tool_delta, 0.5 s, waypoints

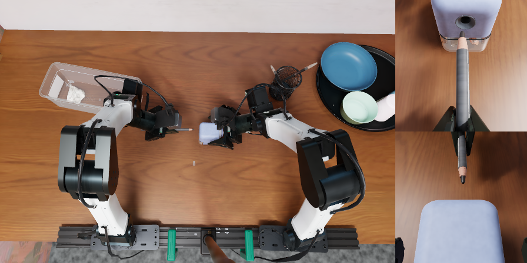R 54 831 293, -83 56 1, 3 2 100, 86. L -69 839 296, 72 70 -2, -1 -2 -100, 7. Camera 895, 1 94 33, 100 -1 0

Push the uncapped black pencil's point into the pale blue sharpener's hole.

R501503501499499499501 L499501494503500499493
